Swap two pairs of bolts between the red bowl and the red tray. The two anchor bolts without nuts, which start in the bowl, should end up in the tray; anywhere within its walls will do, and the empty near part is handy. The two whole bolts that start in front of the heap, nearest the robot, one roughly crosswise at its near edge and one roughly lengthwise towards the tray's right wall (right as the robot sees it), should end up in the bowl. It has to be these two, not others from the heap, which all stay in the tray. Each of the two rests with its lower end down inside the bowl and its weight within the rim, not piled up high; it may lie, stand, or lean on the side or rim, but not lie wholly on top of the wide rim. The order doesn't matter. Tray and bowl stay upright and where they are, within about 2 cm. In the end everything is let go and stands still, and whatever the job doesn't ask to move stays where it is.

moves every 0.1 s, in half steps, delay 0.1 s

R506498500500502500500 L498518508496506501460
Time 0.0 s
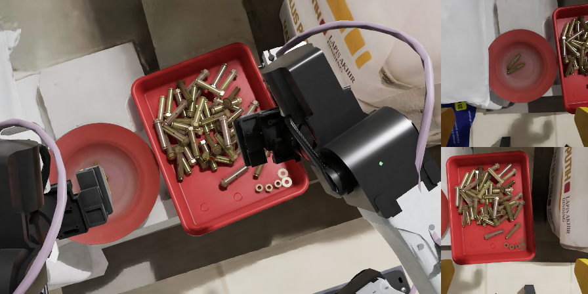C575 R524667305484589543595502531094 L448665279487588546597501526094

R515498498500506500500 L495534517493512502460
R531494495502512501500 L494564532487522502460
R548492494504518501500 L491582541482528503472
R568484490506526500500 L491602548477536501484
R580478487508532501500 L492608552476542503500
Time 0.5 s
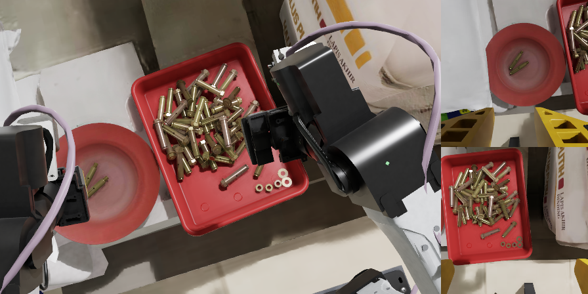C575 R529667305487589543597502525094 L446678285489592538599506514027

R590476488508536501500 L491612554474546502500
R595478490509538499500 L491612554474546502500
R598480489509540499500 L489614553477546501500
R598480487509540499500 L489614553477546501500
R594480488509538499500 L489614549477546501500
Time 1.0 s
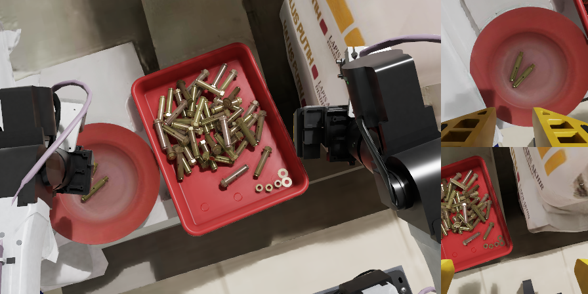C575 R548663303498587549600503500094 L443703297495598521599508486027

R588482486508534496500 L489614549477546501500
R576484486506528495500 L492604539479542500500
R567484488506522495500 L494592534485538500500
R549486490505516497500 L495562530496524499500
R535486490505510497500 L497544524503514499500
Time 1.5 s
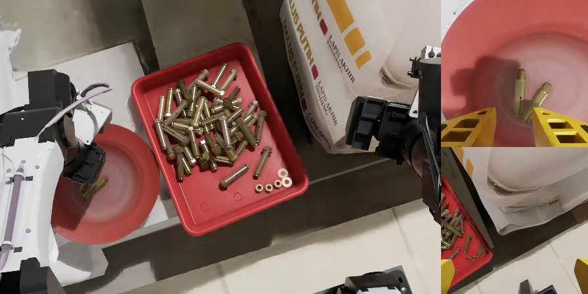C575 R564662302510586550597502478094 L441727303497600505592505460027

R517486493504502499500 L498524514503506499500
R507486492 L499516504
R502486494 L499508502
R500486494 L499506502
R500486494 L499506502
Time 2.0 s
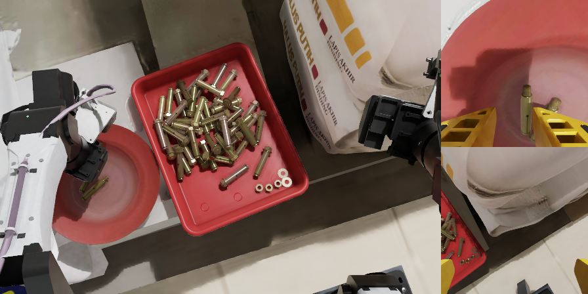C575 R566662302511586550597501476094 L441729305497600506590506458027

R502486494 L499506502
R502486494 L499506502
R500486494 L499506502
R500486494 L499506502
R500486494 L499506502
R500486494 L499504502
R500486494
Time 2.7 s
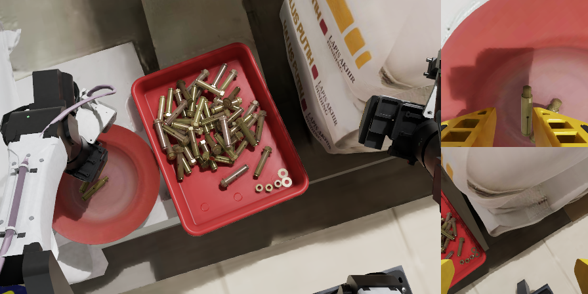C575 R566662302511586550597501476094 L441729305497600506590505458027

R500486494
R499486496
R501488498
R502492501
R502494501
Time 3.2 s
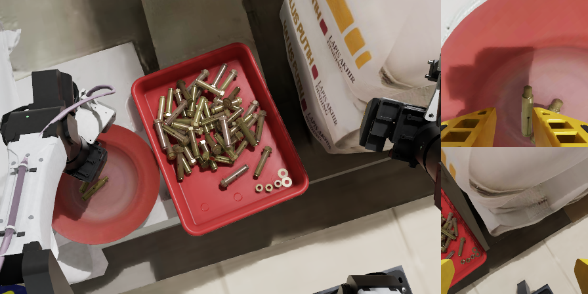C575 R566661301511585551597502477094 L441730305497600506591505458027

R500494500
R500494500
R500494500
R499494502
R499494502
R500494500
R500494500
R499494502
R499494502 L502516488492500499500
R500494500 L502534475482500498500
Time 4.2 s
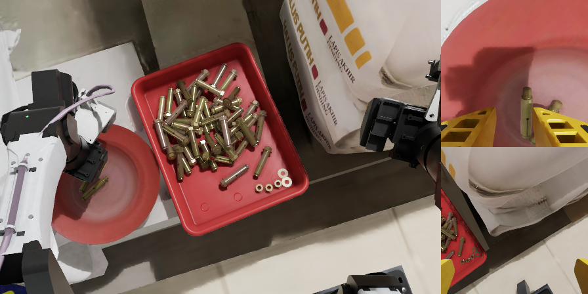C575 R566661301511585551597502477094 L441730305498600506591504458027

R500494500 L503538471480500498500
R500494500 L502534473482500498500
R499494502 L502522482488500498500
R499494502 L502522482488500498500
R500494500 L502524482488500498500
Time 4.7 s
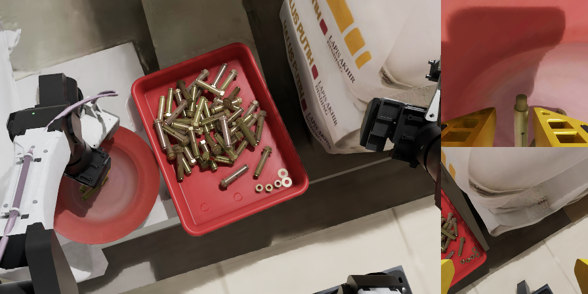C575 R566661301511585551597502477094 L441736302499600497591500458027

R500494500 L502528480486500498500
R499496502 L503536478484500497500
R499496502 L503544476482500498500
R500496500 L504544474482500498473
R500496500 L505546472480500498473
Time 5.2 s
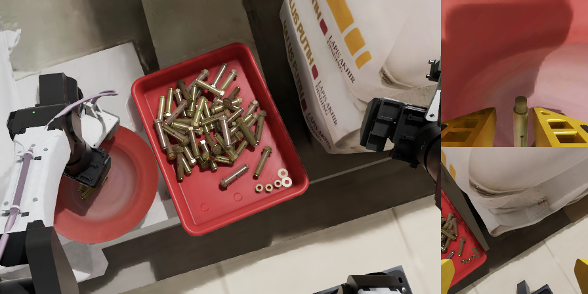C575 R566660301511585551597502477094 L440737302498600497591500458010

R499496502 L510544469480500496491
R499496502 L512544470482500496491
R499496502 L512544470482500496491
R499496502 L510544469482500496491
R499496502 L510544468480500496491
L512544468480500496491
L512544470482500496491
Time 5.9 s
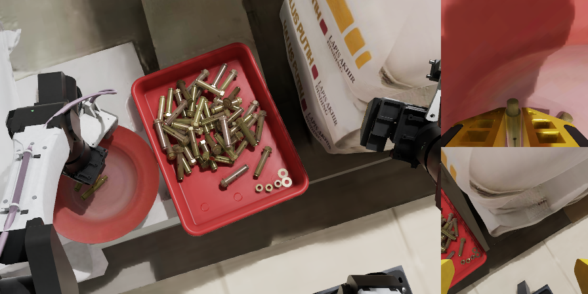C575 R566660301511585552597502477094 L440737302498600496591500458010

L512544470482500496491
L512544470482500496491
L510544468480500496491
L506500489498500499491
L498456512514500502491
L499426508512496502491
L502398507512494502491
L536378507512480502491
L570372510516466503491
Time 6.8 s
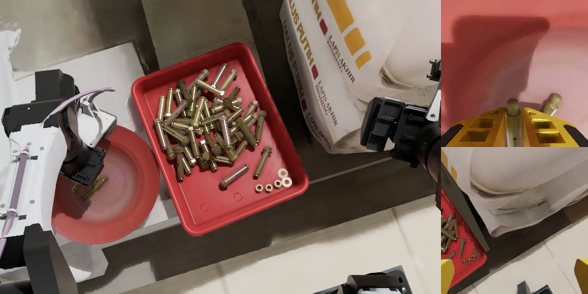C575 R566660301511585552597502477094 L441729301498600494592499461010

L615404501514456502491
L645436493512448502491
L655458482508442501491
L653464475506436500491
L651468472507434498491
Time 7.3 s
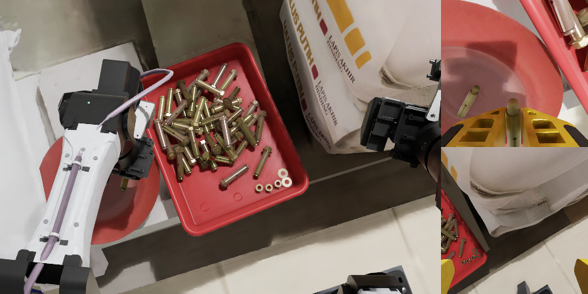C575 R566660301511585552597502477094 L469721299497600496598502483010

L653472473507432498491
L621514482507432498491
L590562488505434497491
L543596489500446500491
L509606478491462503491
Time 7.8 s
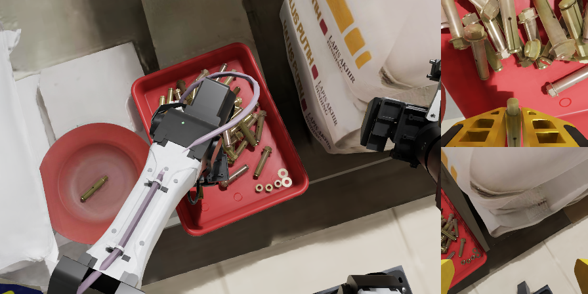C575 R566660301511585552597502477094 L493728296500600501599499517010

L500576481492476504491
L500550485497488503491
L501524490499492504491
L502518488497496503491
L502518488
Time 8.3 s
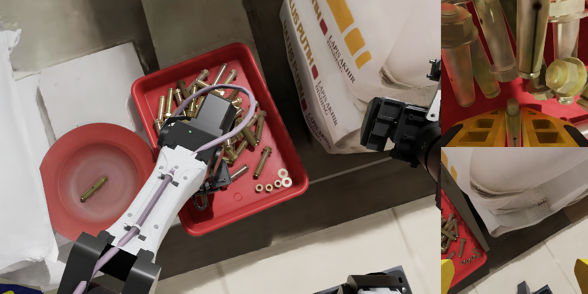C575 R566660301511585552597502477094 L492737295500600499597501526010

L501518490
L501518490
L501518490
L502518488
L501518490
L503490499504498499517
L504464508510500495517
L504454508509500497513
L499446502508500501500
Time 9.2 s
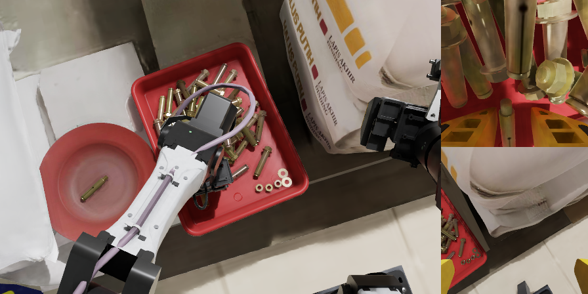C575 R566660301511585552597502477094 L493737295502600499597498526025

L503428505512512502500
L508414513516522503500
L523412520520554510500
L533418523524580518500
L546438519524600522500
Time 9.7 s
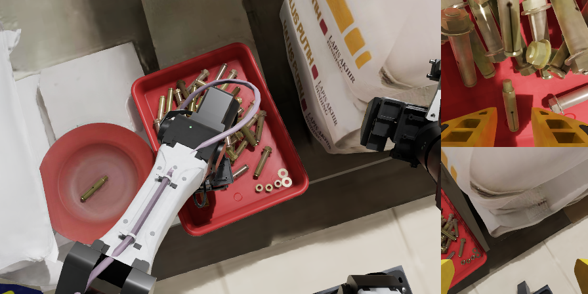C575 R566660301511585552597502477094 L495729295499600501600501507026

L549454518523608526500
L545470516521610532500
L545482516521612534500
L533504515518604535500
L524514516517596533500
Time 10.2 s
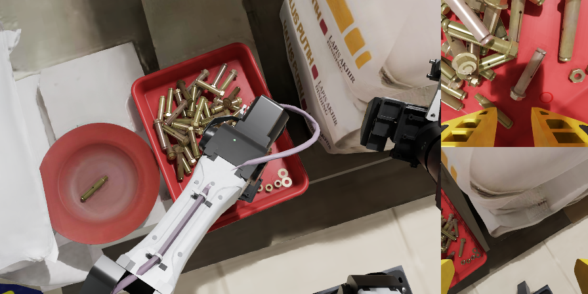C575 R566660301511585552597502477094 L506725298493599515581515444026

L508518509512570527500
L494524498507548525500
L491516495503528518500
L493508496502516513500
L495504496503508509500
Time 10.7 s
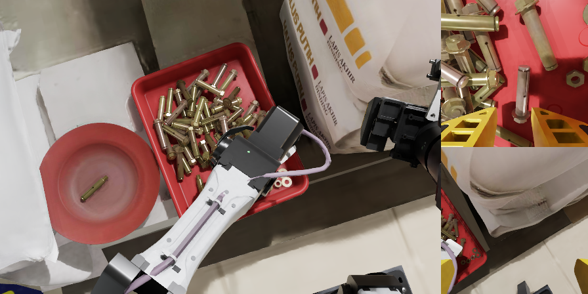C575 R566660301511585552597502477094 L508728300491597522560523423026

L495502496503506509500
L495502494503504509500
L497502495502504507500
L497502495502502507500
L497502495502502507500
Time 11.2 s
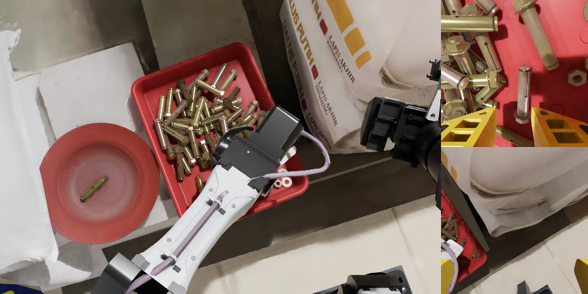C575 R566660301511585552597502477094 L508728300490597523559524423026

L497502495502502507500
L497502495502502507500
L497502495502502507500
L497502495502502507500
L497502495
L497500497
hold
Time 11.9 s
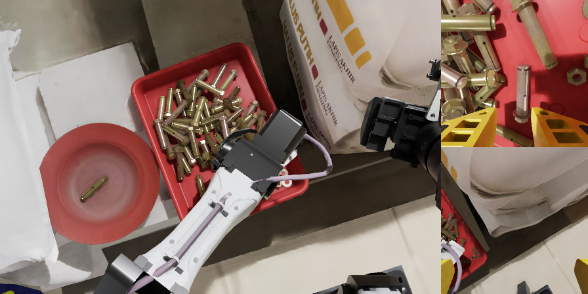C575 R566660301511585552597502477094 L508728300488596524557526422026

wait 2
L500514494497500503500
L499530491492500504500
L499536489490500505500
L499534491490500505500
L498526493492500504500
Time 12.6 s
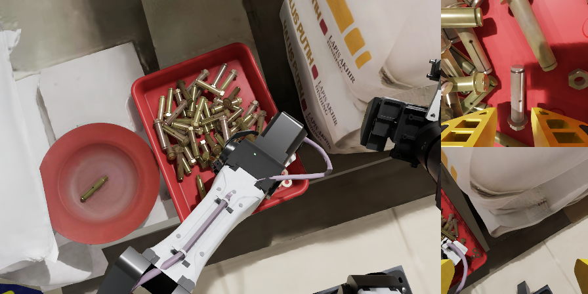C575 R566660301511585552597502477094 L507733299485597520556525421026

L500522494495500503500
L500522494495500503500
L498524493492500504500
L498528493492498504500
L497534491492498506500
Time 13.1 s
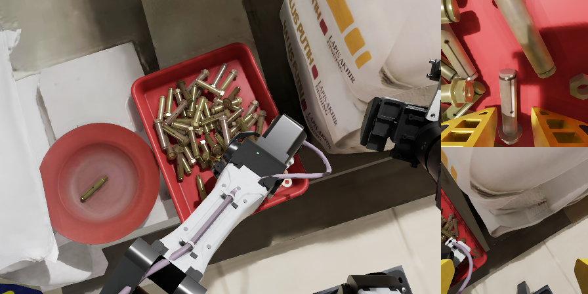C575 R566660301511585552597502477094 L507736298483597518555525420026

L497536491490498505475
L495536490490498505475
L493534496492498504491
L493532496492498504491
L495532494491498501491
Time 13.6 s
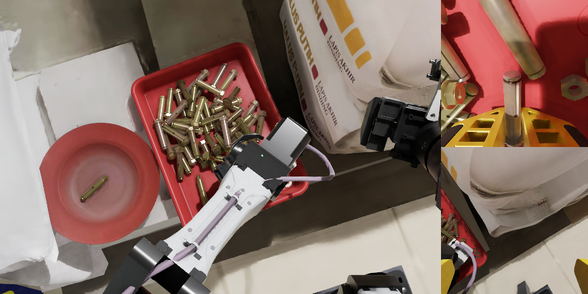C575 R566660301511585552597502477094 L508736297482597518554525420010

L494534494491498501491
L494534494491498501491
L494534494491498501491
L494534494491498501491
L494532494491498503491
L497500497496498501491
L500468500500500500491
L501436503
L503404509503502497491
L477384520504516489491
L445376520503528484491
L404396518499538483491
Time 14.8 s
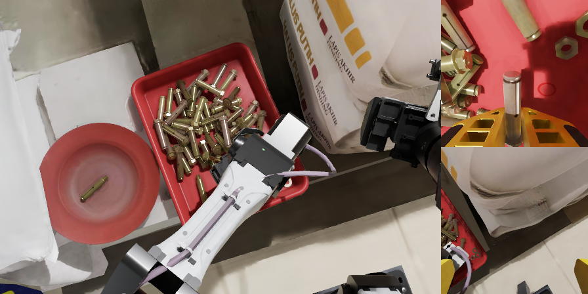C575 R566660301511585552597502477094 L502726295479597513548521415010

L379428512495542484491
L367464504488548486491
L370480507486554485491
L376478515488556484491
L378474520491558482491
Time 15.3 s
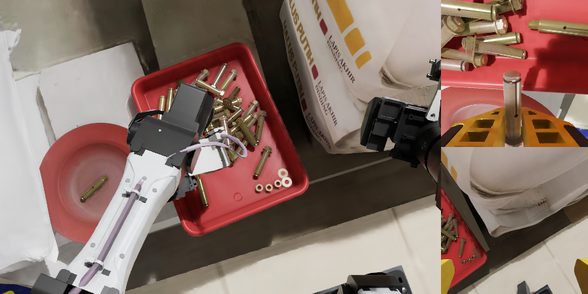C575 R566660301511585552597502477094 L472721298487599505530509405010

L380478521493560483491
L380482523493560483491
L412522520493560483491
L442566524495558484491
L481588515494544486491
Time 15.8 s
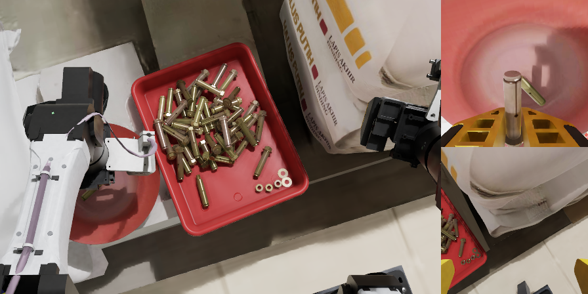C575 R566660301511585552597502477094 L447725302493600501502501400010

L501590498493530487491
L508564496497516489491
L507542498499508489491
L506524494497504491491
L506520489495500490491
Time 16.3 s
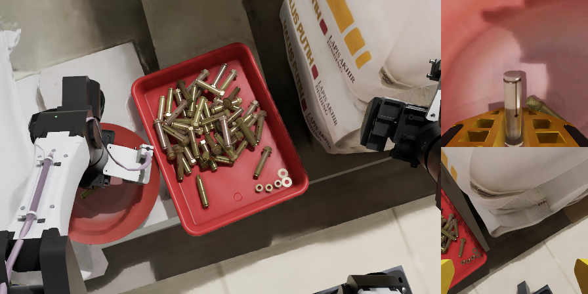C575 R566660301511585552597502477094 L447737304495600501488500401010

L506518487495500490491
L506518487495500490491
L506518487495500490491
L506518487494498492491
L506518487494498492491
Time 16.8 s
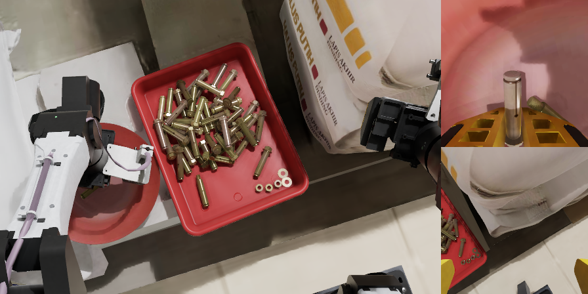C575 R566660301511585552597502477094 L447737304495600501487500401010

L506518487494498492491
L503490499503500497514
L499464510512500502514
L499454508510500501511
L497446503508498501500
L496432505509488497500
L496418511514478496500
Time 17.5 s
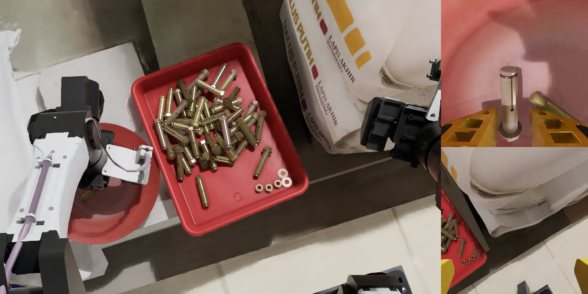C575 R566660301511585552597502477094 L447735302494600499487498401022

L494416506519448493512
L490418497521422492512
L487440481520402490505
L484466465517392486500
L489496467511394485500
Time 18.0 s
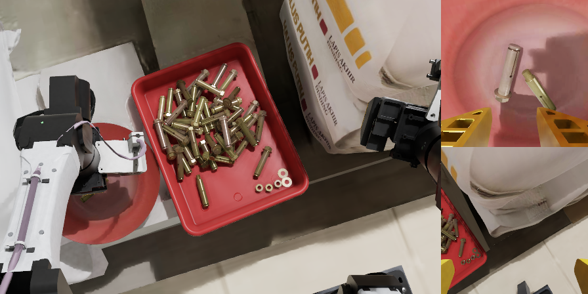C575 R566660301511585552597502477094 L445726298494600503527504404034

L495508482512400483500
L502508494513426485500
L503500499512448487500
L505486506511468491500
L504478508511480491500
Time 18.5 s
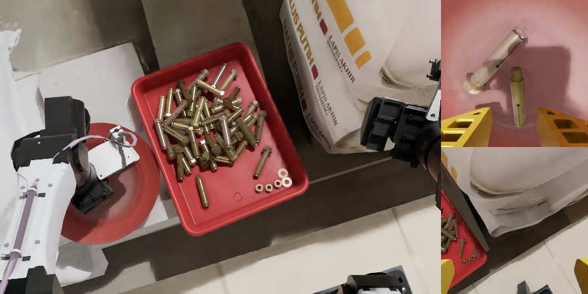C575 R566660301511585552597502477094 L443732294495600502564505423034

L503476509511486493500
L503476509511490493500
L503476509511492493500
L503476509511494493500
L503476509511494493500
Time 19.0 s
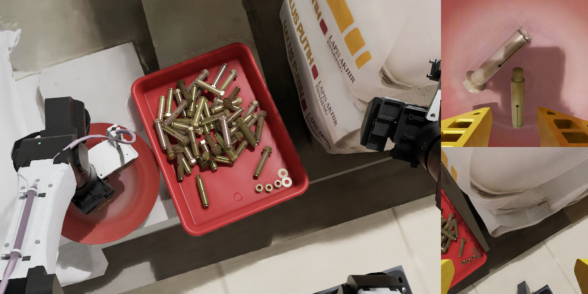C575 R566660301511585552597502477094 L443732294495600502566505425034

L503476509511494493500
L503476509511494493500
L503476509511494493500
L503476509511494493500
L501478509510496495500
L500486506506498495500
L501494503
hold
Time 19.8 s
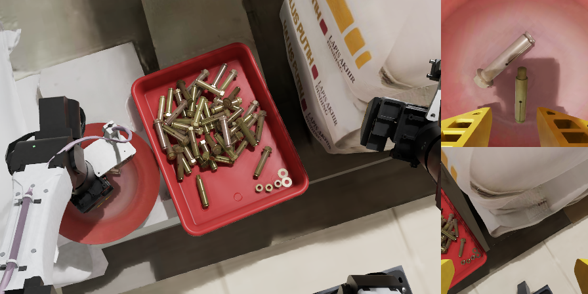C575 R566660301511585552597502477094 L444729295498600506568506427034

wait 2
L497514497496502501500
L494528492489506501500
L495536490485506500500
L496544486484506499500
L498548487484506499500
L498544487484506499500
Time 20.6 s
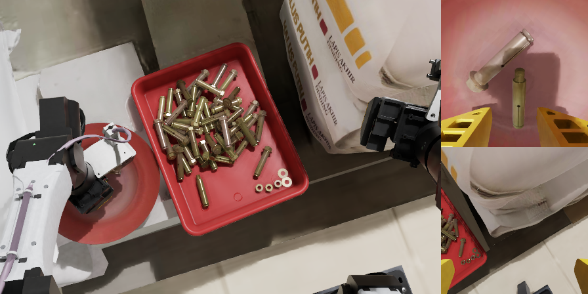C575 R566660301511585552597502477094 L443733294499600502567503426034

L498546485484504499500
L498546485484504499500
L500538487485504500466
L499532489488504498466
L499524491490504499490
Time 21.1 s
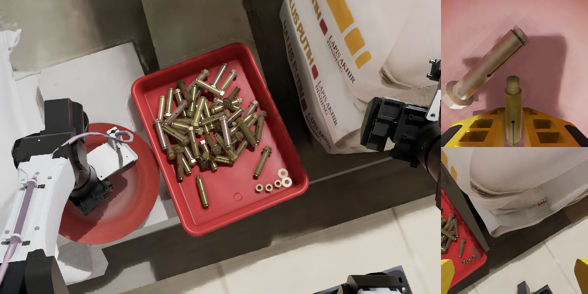C575 R566660301511585552597502477094 L444737293499600497567498426010

L499524491492504499491
L499524491492504499491
L499524491492504499491
L499524491492504499491
L499524491492504499491
L499524491492504499491
L499524491492504499491
L499524491492504499491
L499522491491504501491
L499522491491504501491
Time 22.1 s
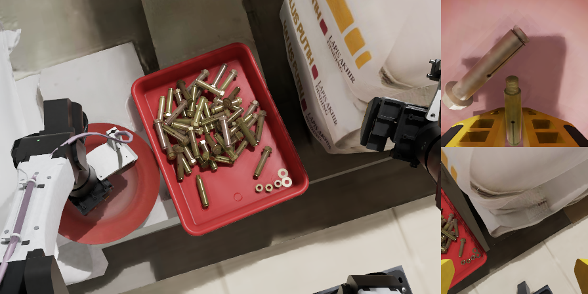C575 R566660301511585552597502477094 L443737293500600497567498426010

L499488502504502501491
L498456514516500503491
L500428513514500502491
L500402513514500502491
L533388517512498502491
L564382524514498502491
L607412521512496502491
L634442519512494502491
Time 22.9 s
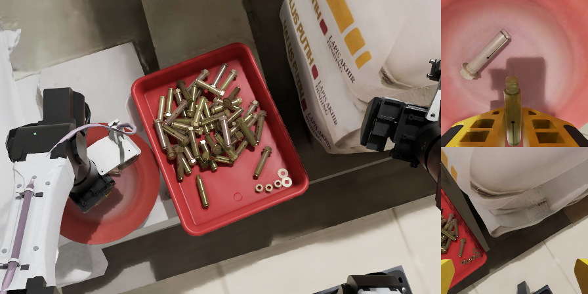C575 R566660301511585552597502477094 L452722293499600498566499424010

L645464512508490501491
L646470508506488502491
L646478508504486501491
L647488507499484502491
L643498505499482502491
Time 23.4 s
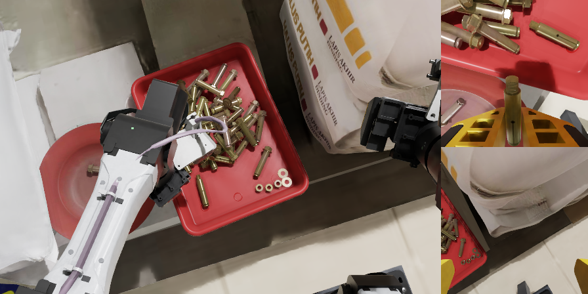C575 R566660301511585552597502477094 L483718293499600499564500423010

L644502508502484501491
L610542505502484501491
L577580503499486502491
L537596501497486501491
L511600491494490505491
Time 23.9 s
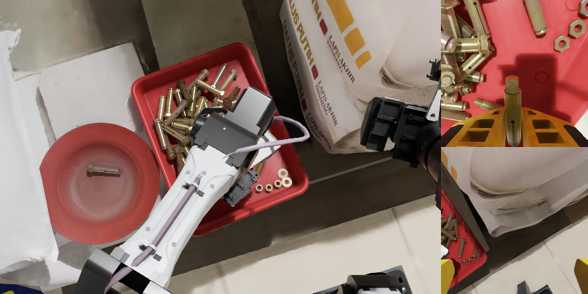C575 R566660301511585552597502477094 L504729295499600500568501427010

L502574486495494503491
L504550489
L505524491
L505524491
L505522491
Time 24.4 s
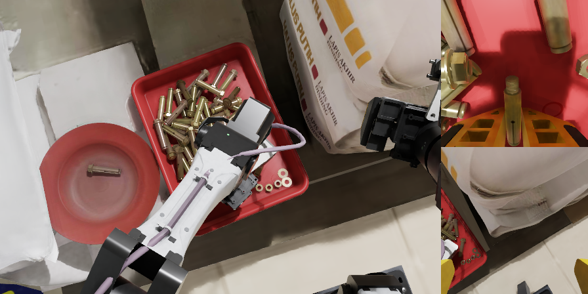C575 R566660301511585552597502477094 L504737295499600499569500428010

L505522491
L505522491
L505522491
L505522491
L505522491
L504494499503500499514
L506464508510500495514
L506438508510498495511
L503414509509496497500
L540404532511478497500
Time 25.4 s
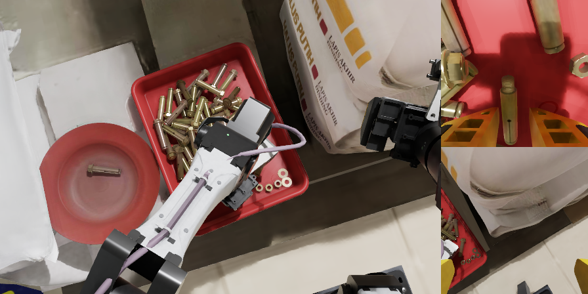C575 R566660301511585552597502477094 L504735293499600496569498428022

L579406561514460494500
L595446570514450494508
L594502555505446497508
L562538530497454501500
L536544518499462502500
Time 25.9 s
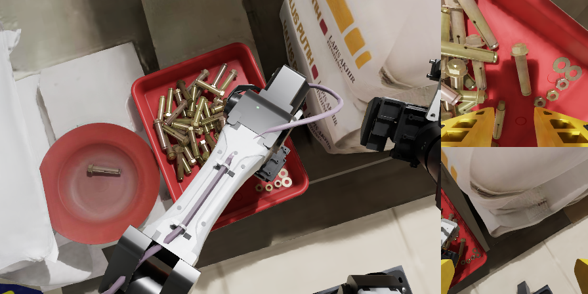C575 R566660301511585552597502477094 L519727305503600502585499447030

L516522509502476501500
L515502507506486500500
L510496503504492501500
L508496501503496503500
L508496501
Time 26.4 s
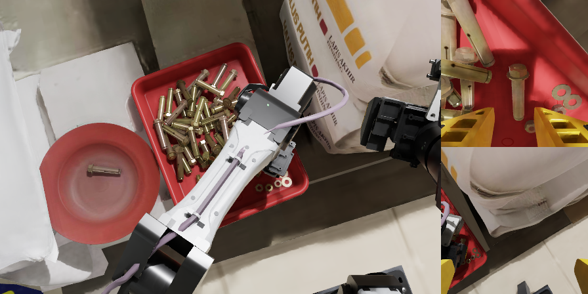C575 R566660301511585552597502477094 L520730305503600502590498456030

L508496501
L508496501
L508496501
L508496501
L508496501
L508496501
L508496501
L508496501
L508496501
L508496501
L508496501
L508496501
L508496501
L508496501
L508496501
L508496501
L510496503
L503498503
hold
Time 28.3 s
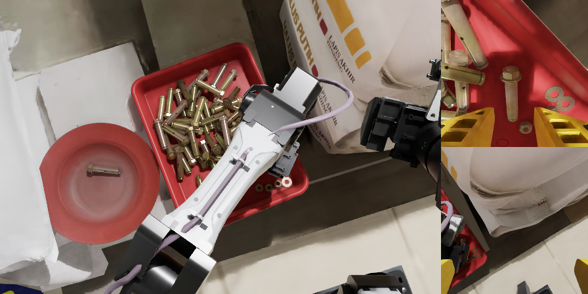C575 R566660301511585552597502477094 L521729305503600503590499456030

hold
hold
L492514498497500503500
L487530494492500506500
L486538491489500507500
L484540491487500507500
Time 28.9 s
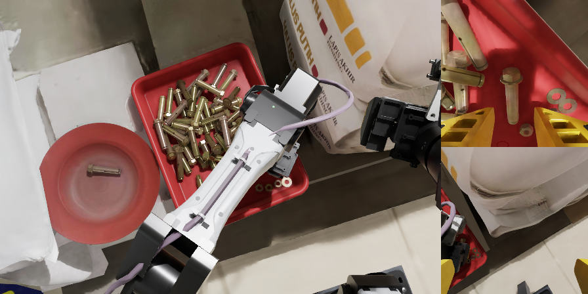C575 R566660301511585552597502477094 L521732305501600501590500456030

L488534492490500505500
L490530493492500504500
L492528493492500504500
L490530493492500506500
L490534493490500505500
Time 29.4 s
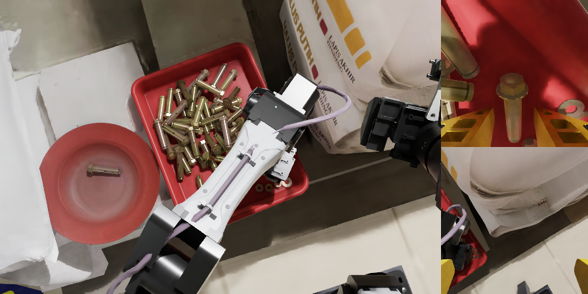C575 R566660301511585552597502477094 L520737304498600497590500456030

L488542492489500507500
L487544489490500505470
L487548489489500507470
L500500500500500500491
L500500500500500500491
